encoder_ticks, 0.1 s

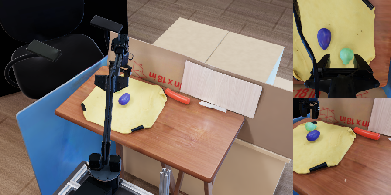R joints 26 39 -40 5 104 23, 366 186 79, -27 -1 -96, -4 100 0, 51. Camera -566 -474 987, 65 37 -67, 50 -87 0
2339,2492,1589,2105,3226,2311,51

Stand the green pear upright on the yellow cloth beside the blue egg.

2340,2537,1518,2116,3265,2315,52
